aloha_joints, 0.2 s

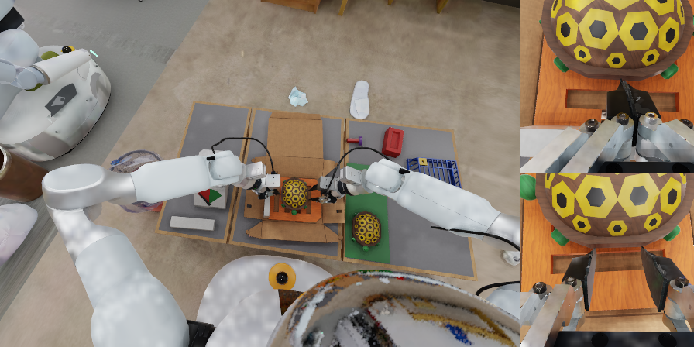R joints 17 40 -79 95 41 -14 -37, 410 -77 285, -2 56 -83, 100 3 0, 37. L joints -13 -39 76 -101 -46 22 27, 396 43 288, 5 -58 -82, -100 -9 0, 0. Camera 129 67 1183, 36 6 -93, 14 -99 -1
[-0.225, -0.673, 1.322, -1.763, -0.807, 0.380, 0.472, 0.00, 0.298, 0.691, -1.387, 1.651, 0.713, -0.246, -0.643, 0.38]

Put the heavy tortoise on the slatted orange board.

[-0.222, -0.687, 1.310, -1.773, -0.812, 0.361, 0.462, 0.00, 0.284, 0.696, -1.371, 1.664, 0.718, -0.219, -0.643, 0.38]
